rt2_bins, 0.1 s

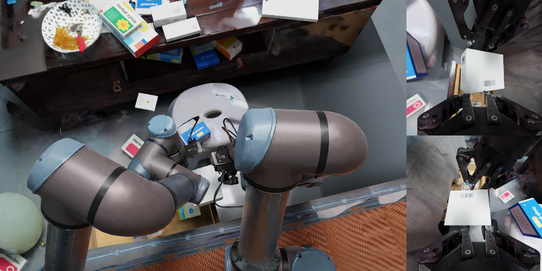R 358 -126 337, -8 37 -93, 100 5 -7, 33. L 355 -6 341, -36 -9 -93, -93 -5 37, 32. Camera 67 2 1695, 31 -8 -95, -24 -97 0

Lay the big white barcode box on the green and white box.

0 125 131 125 128 128 128 160 126 131 125 128 128 128 163
